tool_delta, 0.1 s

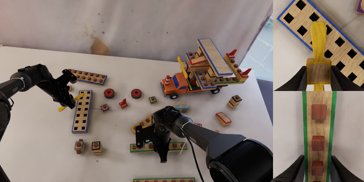R 87 700 263, 1 100 -2, -4 2 100, 31. L -290 656 445, 18 97 16, 71 -2 -70, 30. Camera 733, 0 79 61, 100 0 0

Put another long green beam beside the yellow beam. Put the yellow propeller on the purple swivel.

R490504511497500500469 L534524502499499508470
